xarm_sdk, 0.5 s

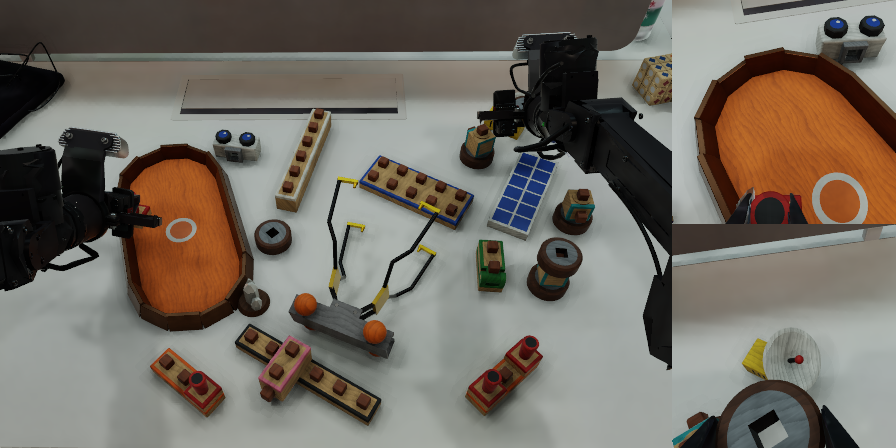R 661 -264 107, 80 -5 -60, -3 -100 4, 51. L 519 289 81, 78 -20 -59, -23 -97 2, 18. Camera -1 3 698, 61 1 -79, 0 -100 -2
right.set_servo_cartesian([661.0, -264.2, 107.2, 176.3, -53.3, 1.2])
right.set_gripper_position(498)
left.set_servo_cartesian([519.5, 289.4, 81.2, 178.2, -54.0, -11.9])
left.set_gripper_position(173)

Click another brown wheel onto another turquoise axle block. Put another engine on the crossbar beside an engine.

right.set_servo_cartesian([658.8, -203.3, 99.4, 179.5, -60.8, -9.8])
right.set_gripper_position(375)
left.set_servo_cartesian([385.4, 241.8, 103.6, 180.6, -59.6, -32.0])
left.set_gripper_position(29)
